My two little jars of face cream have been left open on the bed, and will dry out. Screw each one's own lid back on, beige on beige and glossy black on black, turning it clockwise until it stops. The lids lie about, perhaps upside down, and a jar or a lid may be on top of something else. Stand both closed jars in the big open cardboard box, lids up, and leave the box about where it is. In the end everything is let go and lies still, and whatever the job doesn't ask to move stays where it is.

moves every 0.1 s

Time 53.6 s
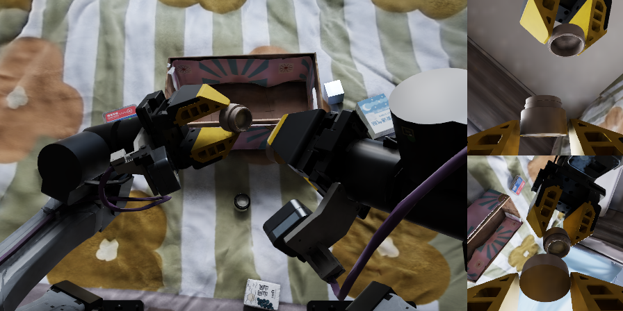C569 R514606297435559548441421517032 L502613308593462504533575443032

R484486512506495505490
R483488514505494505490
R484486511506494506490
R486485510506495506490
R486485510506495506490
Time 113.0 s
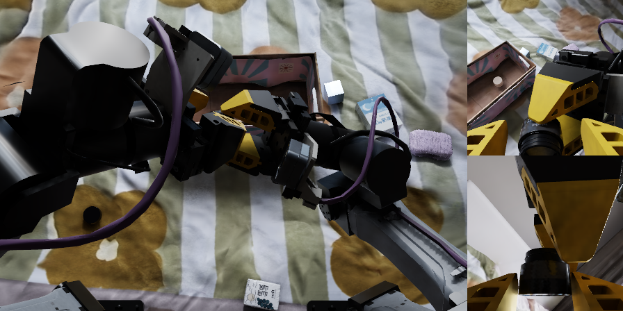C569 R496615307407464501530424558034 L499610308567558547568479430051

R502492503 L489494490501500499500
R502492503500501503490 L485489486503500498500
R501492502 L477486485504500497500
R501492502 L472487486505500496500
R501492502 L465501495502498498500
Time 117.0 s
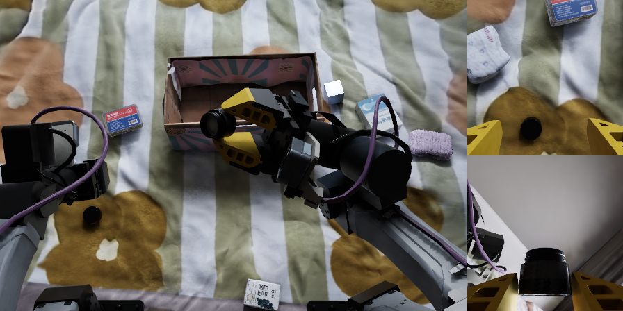C569 R497614307407463501531424558034 L433686316499588548599494513059

R500497502 L487533491487493501500
R500497502 L491529489487495501500
R501497503 L494527487486496500500
R501497503 L496527484486496500500
R500497502 L496526482486496500500
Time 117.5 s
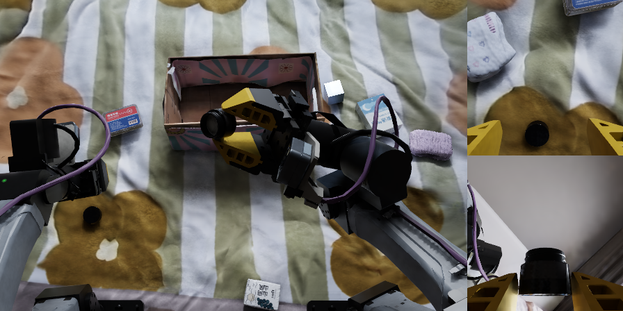C569 R497614307407463501531424558034 L431693317497591542599496516059

R500497502 L496524481486497500500
R500497502 L497522482486497499500
R500497503 L497522481486497499500
R500497502 L498522481486497499500
R500497502 L498520481487497499500
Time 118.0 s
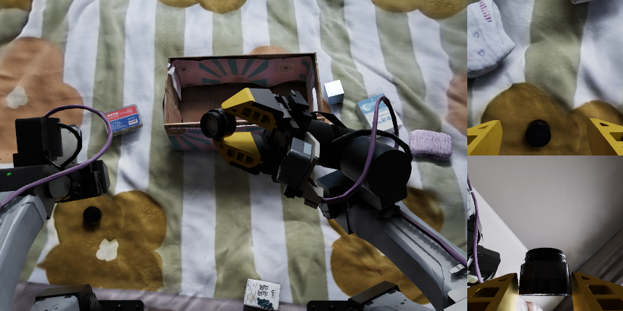C569 R497614307407463501531424558034 L430696317497593536598496517059

R501497503 L498518481488497499500
R501497503 L498515481489498500500
R500497503 L498514481489498500500
R500497502 L498514481489498500500
R500497502 L498514481489498499500
R500497502 L498514481489498499500
R500497502 L498514481489498499500
R500497502 L499514481489498499500
R501497503 L499513481490498499500
R501497503 L499513481490498499500
R501497502 L499513481490498499500
R500497502 L499513481490498499500
R500497502 L499513481490498499500
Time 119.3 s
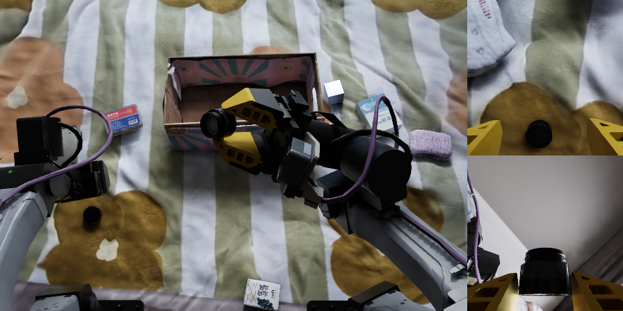C569 R497614307407463501531424558034 L430698317497594535598497518059

R500497502 L499512482490498499500
R500497502 L500510483491499499500
R500497502 L500507486493499500500
R500497502 L501505489494499500500
R500497502 L500505490495499500500
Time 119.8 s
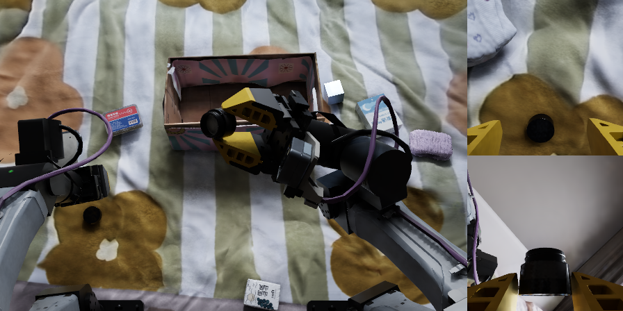C569 R497613307407463501531424558034 L430699315497595531598497519059

R500497502 L501504490495500500500
R500498502 L501504490495500500500
L501504491495500500500
L501504491495500500500
L501504491495500500500
L501504491495500500500
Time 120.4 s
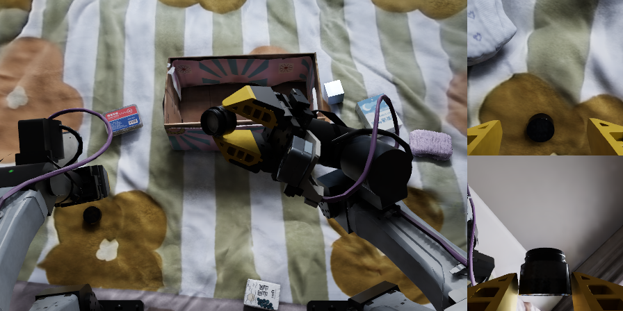C569 R497613308408462501532425557034 L430700314497595530598497520059

L501504491495500500500
L501503492496500500500
L500502495
L500500497
hold
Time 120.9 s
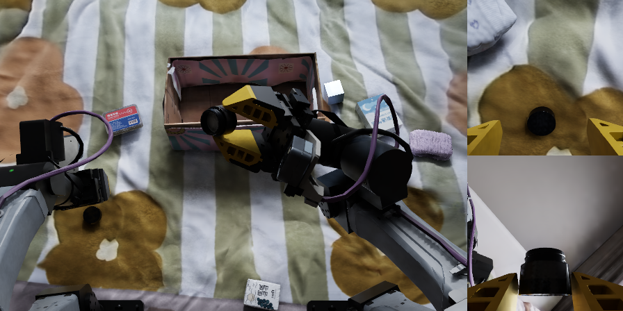C569 R497612308408462501532424557034 L430700313497596527598497520059

hold
hold
hold
L500502499
L500504498498500500500
L501511496495500499500
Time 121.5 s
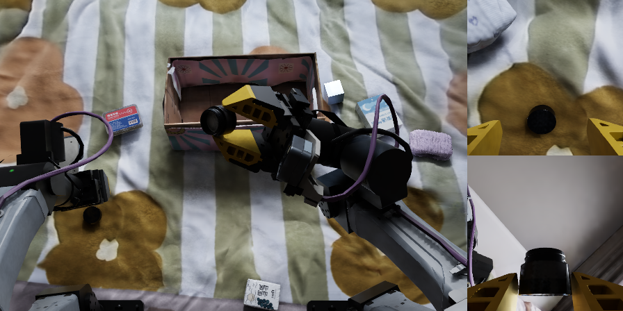C569 R497613308408462502532425557034 L430701312497597526598498520059

L501517494493500499500
L501523492491500499500
L501525491490500498500
L501524493491500498500
L500521495492500499500
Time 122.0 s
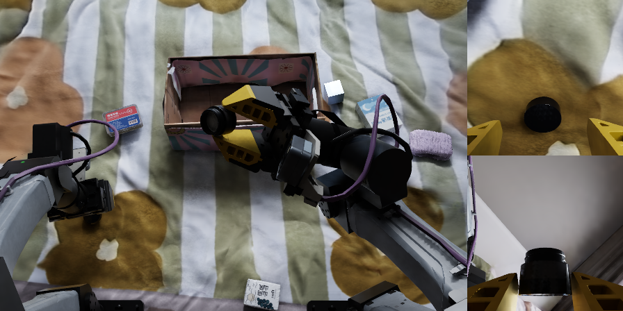C569 R497613308408462502532425557034 L431710307499600510598499520059

L500514499496500499500
L500511499497500499500
L500510499497500499500
L500511498497500499500
L500509499
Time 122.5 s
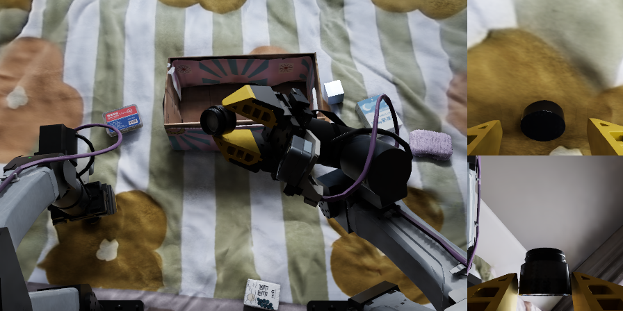C569 R497613308408462502532425557034 L431714306500600503598499520059

L500507499498500499500
L500508498498500499500
L500508498497500499500
L500507498
L500506499498500499500
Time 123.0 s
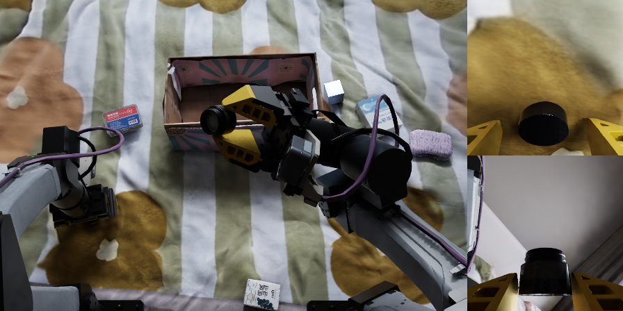C569 R497613308408462502532425557034 L431716304500600499598500520059

L500505500
L500504500
L500502502
L500502502
L500502502
L500502502
L500502502
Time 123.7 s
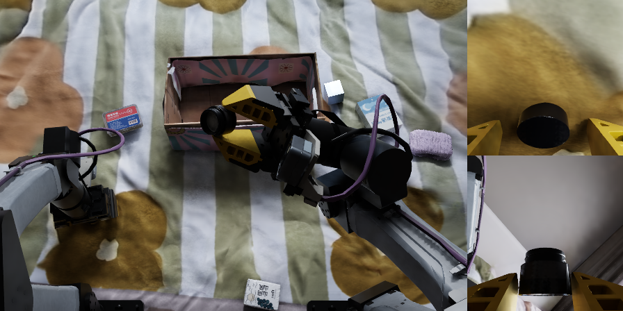C569 R497613308408462502532425557034 L431717304501600498598500520059

L500502502
L500501501
hold
L500500501503499499500
L500500501505499499500
L500499501508499500500
L500499500509499500500
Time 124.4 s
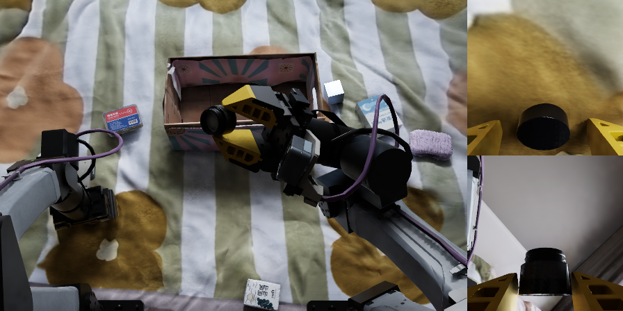C569 R497613308408462502532425557034 L431717304501600502598498521059

L500499501507500500500
L500498501505500500500
L499498501
hold
hold
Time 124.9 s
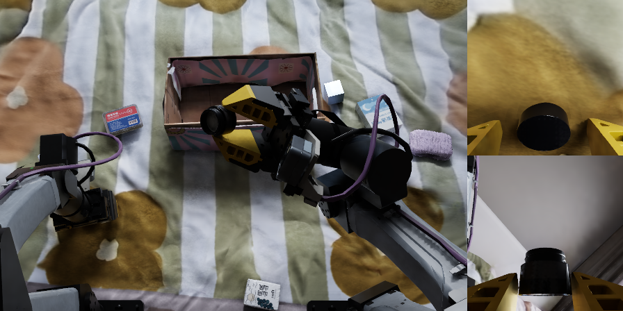C569 R497613308408462502532425557034 L431717304501600506598498522059

hold
hold
hold
L500499501
L501499502
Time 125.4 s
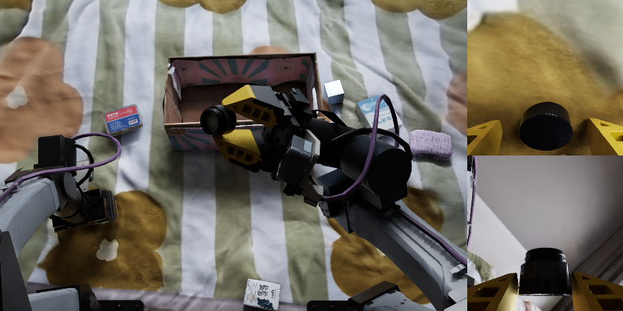C569 R497613308408462502532425557034 L431717304501600507597497522059

L501499502
hold
L501498501
L501497501
L501497501500501500494
L501497502500501500494
L501497501500501500488
L501497501500501500488
L501497501500501500488
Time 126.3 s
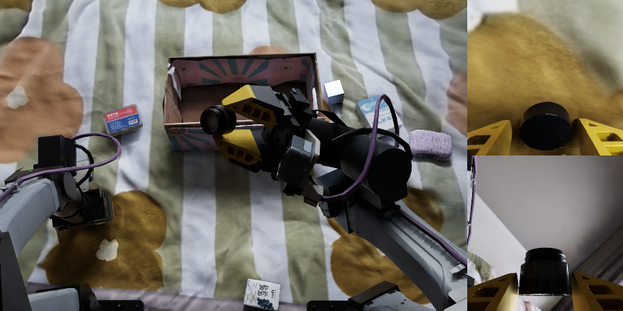C569 R497613308408462502532425557034 L431717304501600507597497522043

L501497501500501500488
L501497501500501500488
L500497501500501500488
L500497501500501500488
L500498501500500500494
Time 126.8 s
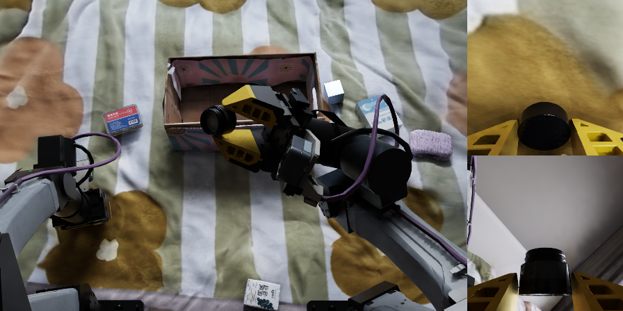C569 R497613308408462502532425557034 L431717304501600508598497522034

L500498501500500500494
L500496501500500500494
L500493501500500500504
L501483501
L501475501
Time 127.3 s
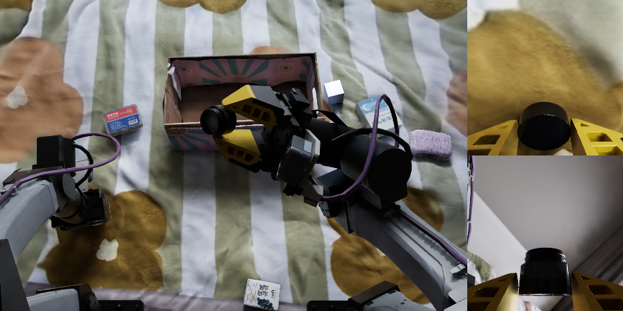C569 R497613308408462502532425557034 L431716303501600507598497522034

L504460502502497499500
L508451501504495498500
L515443495506491496500
L522439491507488494500
L529436488509485490500
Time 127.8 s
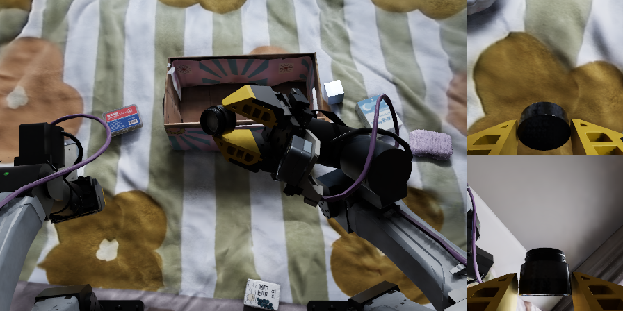C569 R497613308408462502532425557034 L434694305501598521596494526034

L532435487510482486500
L533434487510481483500
L534434487509480481500
L534434488508481478500
L534434489507482476500
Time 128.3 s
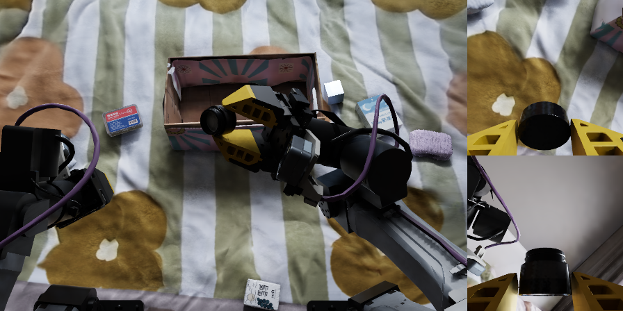C569 R497613308408462502532425557034 L445670303510592539589474538034

L533434490506483474500
L534434491506484473500
L534434491504486472500
L534434492503487471500
L532434493502488470500
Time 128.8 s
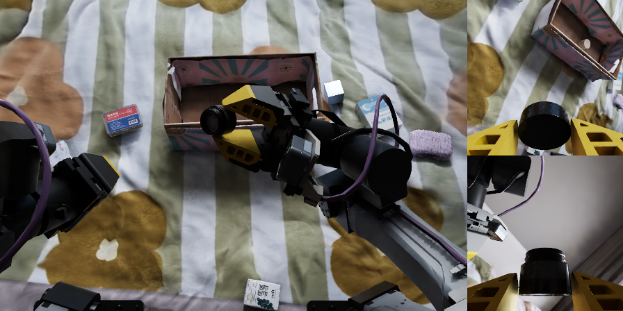C569 R497613308408462502532425557034 L458641299531578554568442545034

L532434494501489469500
L532436495498491469500
L534437497496493469500
L534439499494495469500
L534440498493496469500
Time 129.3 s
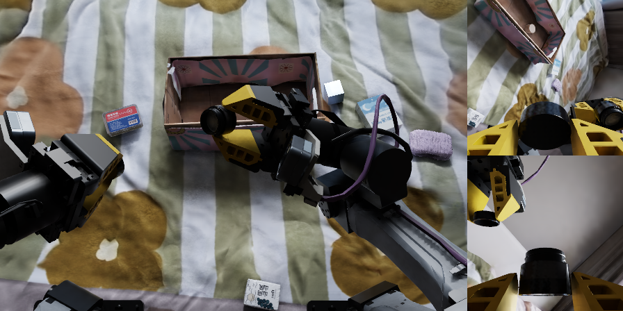C569 R497613308408462502532425557034 L468616296551562559540422547034

L534441498492497470500
L534443497492498471500
L533454500491499475500
L532465502491499479500
L530480506492500486500
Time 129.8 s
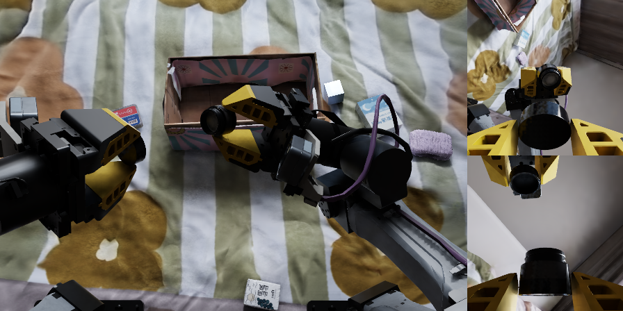C569 R497613308408462502532425557034 L478600293566551554518419555034

L527487509495501490500
L523490512497500492500
L517487511500500493500
L516487510502500493500
L516488510503501494500
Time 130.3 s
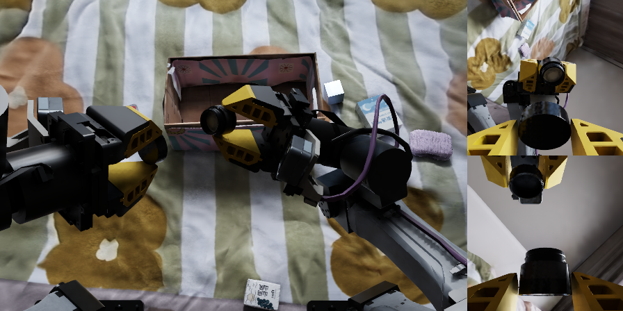C569 R497613308408462502532425557034 L482601294568554550517422561034

L517490511503501495500
L518492512502501496500
L518494513501501496500
L518495513501501496500
L515493512502501496500
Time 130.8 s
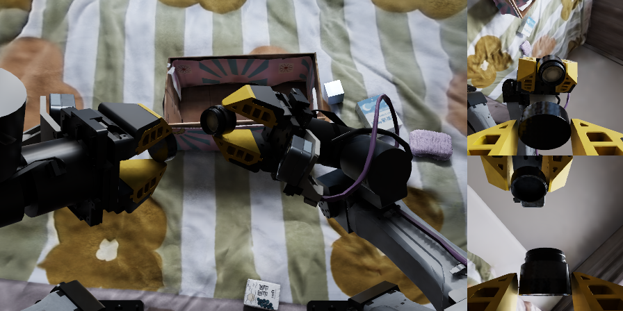C569 R497613308408462502532425557034 L485602295569555548518423562034

L514492511502501495500
L513492510503500496500
L512491509503500495500
L511491509503500495500
L511491509503500495500
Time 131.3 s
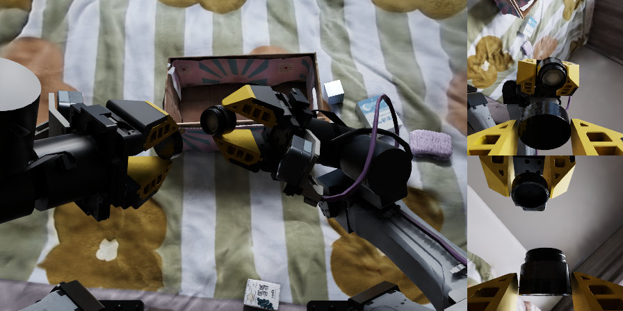C569 R497613308408462502532425557034 L486603296568556547519424562034

L511491508503500495500
L510490508503500495500
L510490508503500495500
L510490508503500495500
L510490508503500495500
L510490508503500495500
L510490508503500495500
L510490508503500495500
L510490508503500495500
L509491507502500496500
L508494506502500497500
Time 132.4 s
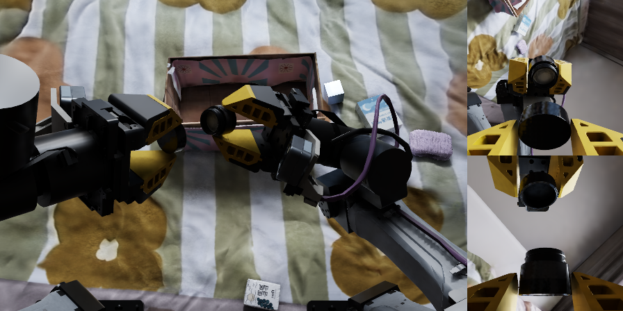C569 R497613308408462502532425557034 L487601298570553549517422561034

L505496504
L504497503
L502497502
L502498502
L502498502
L502498501
L502498501
L502498502
L503499502500500500490
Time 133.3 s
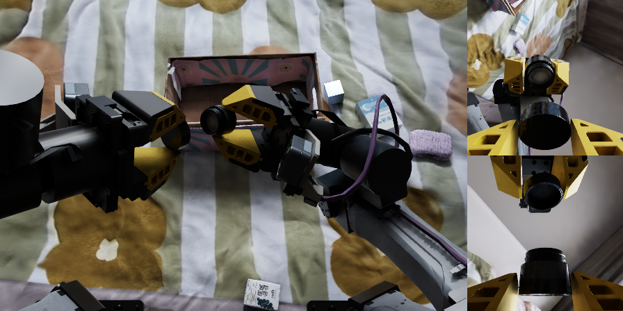C569 R497613308408462502532425557034 L488601298570552549516422560034

L504500503
L506503505500501501490
L507505507499501501490
L509507508
L509507509499502502490
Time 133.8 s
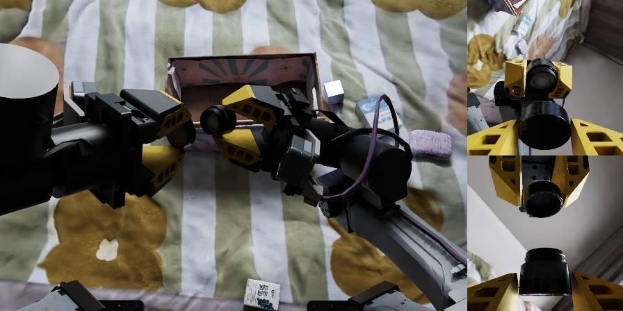C569 R497613308408462502532425557034 L489603300569554548517423562034

R500501500 L509506508
L507503506
L507502504501503501490
L507503504500503501490
L508503504500503501490
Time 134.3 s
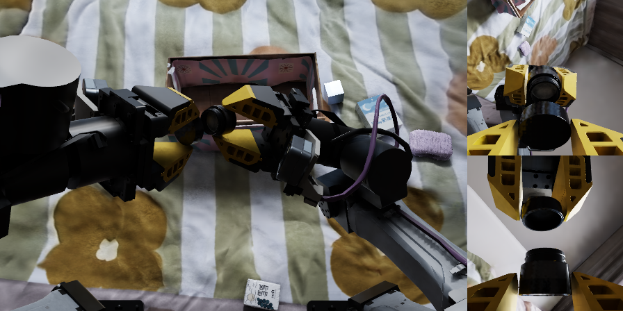C569 R497613308408462502532425557034 L491605301569556546519425563034

L507503504501503501490
L506502503501503501490
L505501503501503501490
L504501502501503501490
L504500501501503501490
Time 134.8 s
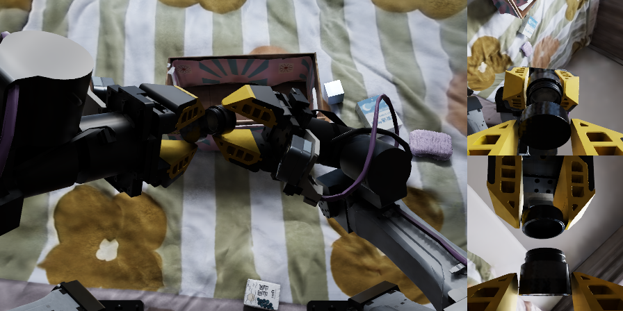C569 R497613308408462502532425557034 L492606302568557545520426564034

L503499500502503500490
L503498500502502500490
L503498500
L502499500
L502499501
L502499501
L502499500
L502499500
L502499500
L502499500
L502499500
L502498500
L502498500
L502499500
L502498500
L502499500
L502499500
L502498500
L502499500
L502499500
L502499500
L502499500
L503500501
L505502502502503501490
L505504504501502501490
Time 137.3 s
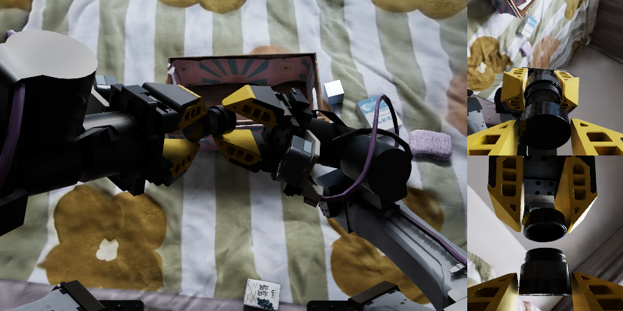C569 R497613308408462502532425557034 L493606303569557545520425563034

L506505505501502502490
L505504504
L506505504500502502490
L506506505499502502490
L506508506
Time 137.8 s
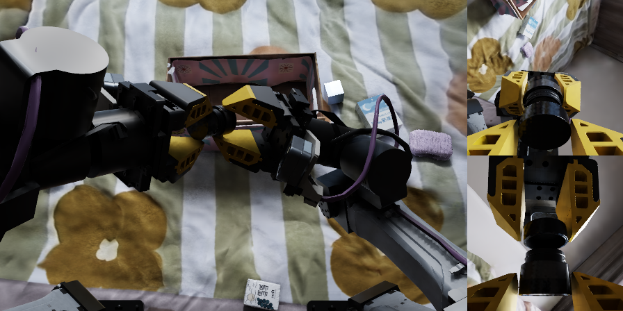C569 R497613308408462502532425557034 L494608304568558545522426563034

L507509506498501502490
L506508506498501502490
L506507506498501502490
L506508506498501502490
L506508506498501502490
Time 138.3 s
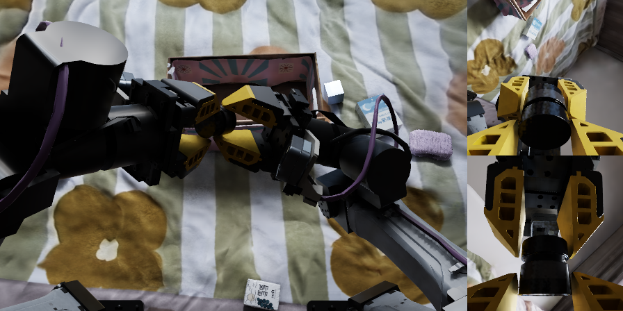C569 R497613308407462502532425558034 L496610306567560543523427565034

R501498499 L505508506498501503490
L507510508497501503490
R500498499 L508512509497501504490
R500497498 L500500500500500500490
R499496497 L500500500
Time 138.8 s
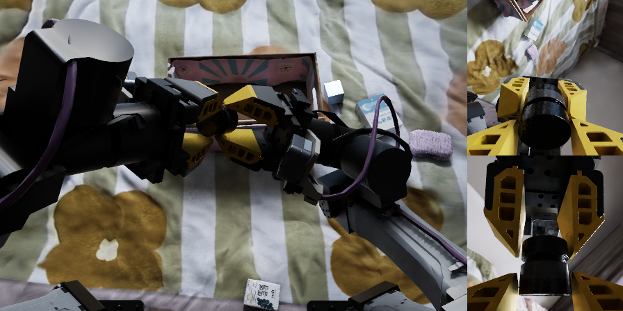C569 R497614309407463503532425558034 L496611307567561543524428565034

R499495496
R499495496
R499495497 L502502502
R499495497 L505504503
R499495496 L506506504
R499495496 L508508506
R499495496 L508508505
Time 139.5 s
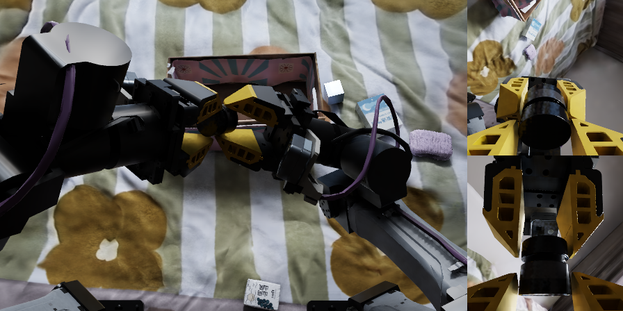C569 R497614309407463503532425558034 L496611307567560544523427564034

R499495496 L508507505
R498495495 L508507504
R498495495 L508507504509510508490
R498495495 L507507504519519515490
R498495495 L507507504528528521490
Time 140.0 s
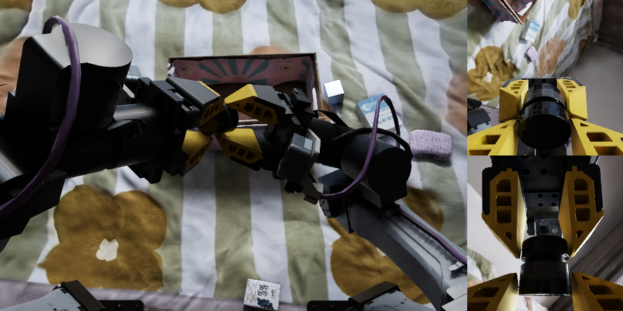C569 R497614309407463504533425558034 L496611307567559544533423554034

R498495495 L507507504533532525490
R498495495 L507507503536535527490
R498495495 L506505502538536527490
R498495495 L505504502538536527490
R498495495 L506504502539537528490
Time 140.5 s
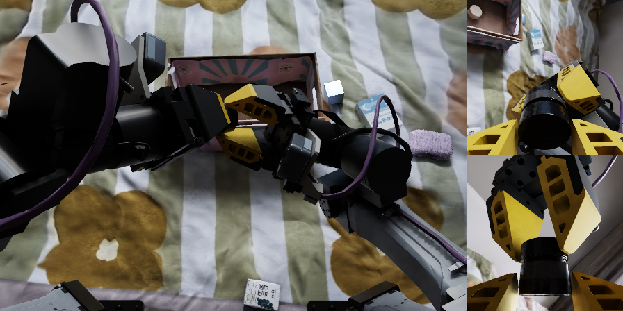C569 R497614309407463504533426558034 L496612307566561544568426500034

R499495495 L506503502538537527490
R499495495 L506504502538537527490
R499495495 L505503502538536527490
R499495495 L506503502539537527490
R499495495 L506503502539537527490
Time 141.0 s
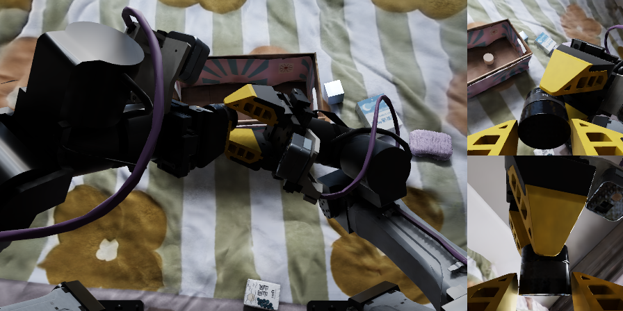C569 R497614309407463504533426558034 L496613307565562544574463443034

R499495495 L506503502538537527490
R499495495 L506503502539537528490
R499495496 L507503502539537528490
R499495496 L507503503540538528490
R499495496 L507503503540538528490
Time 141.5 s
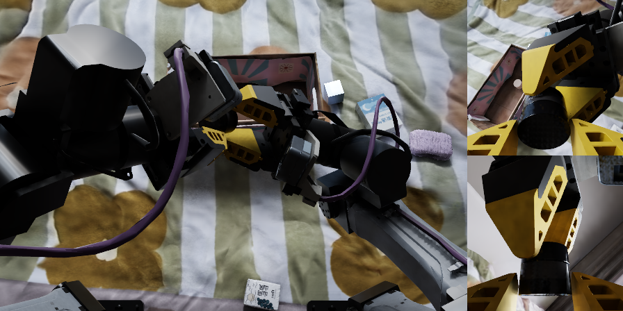C569 R497614309407462503533424556034 L496613307563563545547516413034

R499496497 L507503503540539528490
R499496497 L507503503541538528490
R499496497 L508504503541539528490
R499496498498498500490 L508504504541539528490
R498500497493494498490 L500500500500500500490
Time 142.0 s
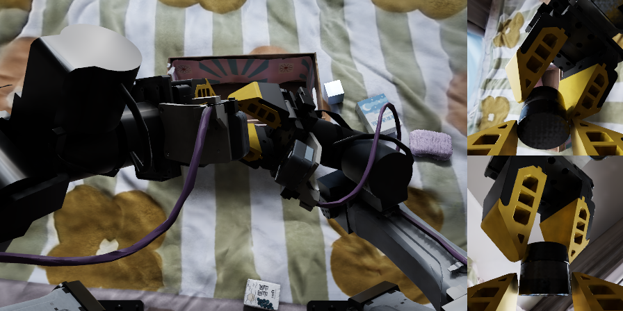C569 R498612309409458505539420546034 L497611308565560547510555417034

R496503496489492497490 L500500500500500500490
R496505496489491496490 L500501500497498498490
R496503497492494497490
R496503497492494497490
R497503498492494497505 L501499501
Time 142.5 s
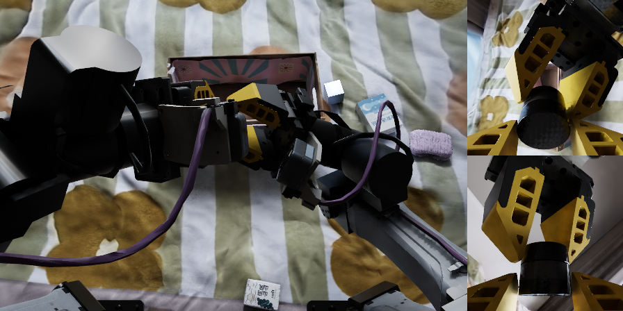C569 R498612309409459504537422550034 L496611307565560547511553416034

R497503498493494497500 L501499501
R497503498493495497500 L501499501
R497503498493495497500 L502499501
R497503498493495497500 L502499501
R497503498493495497524 L502499501
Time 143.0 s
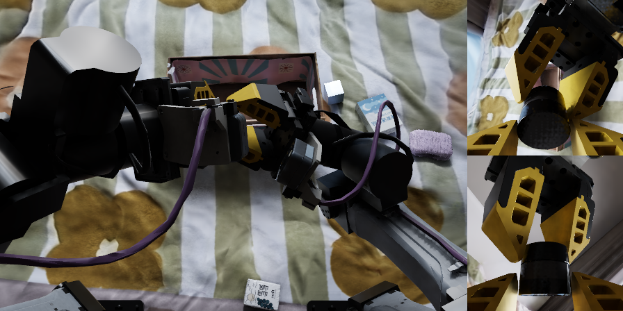C569 R498612309409459504537422551034 L496611307565560547511553416034

R497503498493495497524 L502499501
R498502498495496498515 L501498501
L500498500
R501497500
R501497501 L500498499
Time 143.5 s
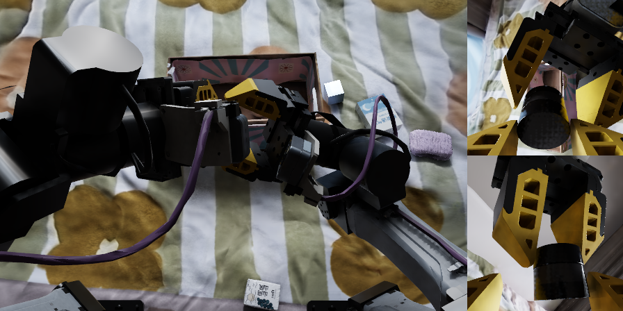C569 R496614308407462502531426560057 L497611308565559547509555417034

R501496501503502500500 L500499498
R501496501504502500500 L500499498
R501496501504502500500 L500499498
R502495500505502501500
R502494500505502501500
R502494500505502501500 L498496497
R502494500505502501500 L496494496500499498490
R502495500505502501500 L491488491502499496490
R503495500505502501500 L487482486504499495490
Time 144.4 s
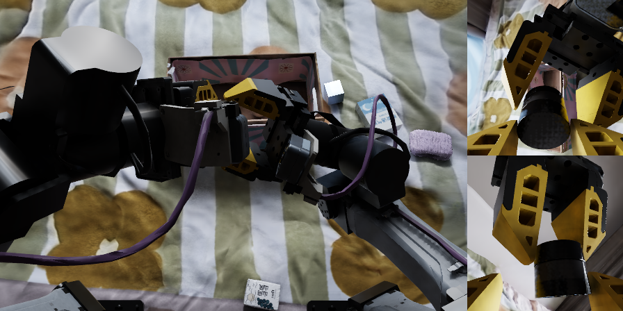C569 R496614308407463502531427561057 L496611307565559547510556418034

R507497500505503500500 L477478483505499493490
R512499500504504500500 L470478482506499492490
R524502501503507499500 L466490491504499495490
R535506504502512499500 L464504502
R539510506500514499500 L477520515497500503490
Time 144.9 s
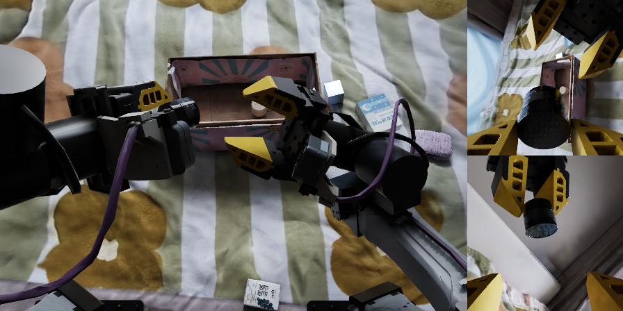C569 R503613309407463508535425557057 L484606305566551555518560422034

R536510505499514499500 L490531521494501506490
R529509505498512499500 L500531520493503506490
R522509505498510499500 L503533523493501507490
R516510505497508499500 L505532527493500507490
R513512507496507499500 L507531529494499507490
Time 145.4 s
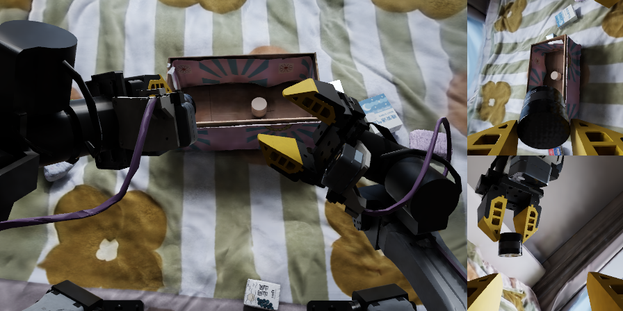C569 R512613309409463519541425551057 L483619314562562549513553416034

R510512507496505499500 L504523524496498506490
R507511506497504499500 L502524525496497507490
R504511505498503499500 L501525528496496508490
R504511504498503499500 L502531533494495510490
R504510504498503499500 L500527528495495509490
